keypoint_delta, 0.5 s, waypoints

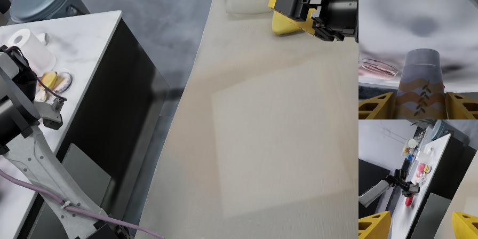R -23 482 566, -82 10 57, 32 90 31, 57. L -721 641 615, -65 74 -18, 32 6 -94, 47. Camera 714, -32 73 60, 91 40 0

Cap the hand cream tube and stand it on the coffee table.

R500500500499496499502504502 L494518493484491529512498446
